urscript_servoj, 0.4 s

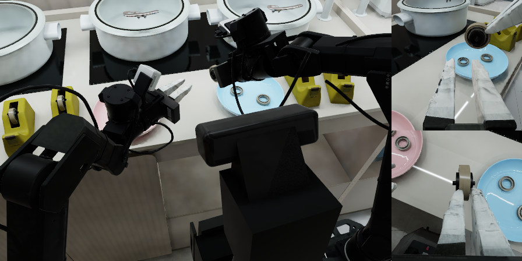R joints 31 106 -85 19 -12 10, 412 -118 183, 73 23 -64, 29 -96 -1, 10. L joints -36 122 -54 -68 -23 -1, 406 -26 171, 55 -84 -1, -84 -55 0, 17. Camera -124 101 658, 61 -18 -77, -28 -96 0
servoj([0.5419, 1.8503, -1.4913, 0.3277, -0.2053, 0.1662]) # right
rq_move(228) # right
servoj([-0.6203, 2.1206, -0.9498, -1.1903, -0.3936, -0.0094]) # left
rq_move(211) # left

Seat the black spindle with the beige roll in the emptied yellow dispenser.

servoj([0.3794, 1.8036, -1.4044, 0.3030, -0.1363, 0.1244]) # right
rq_move(255) # right
servoj([-0.6046, 2.0983, -0.9036, -1.2146, -0.4070, -0.0100]) # left
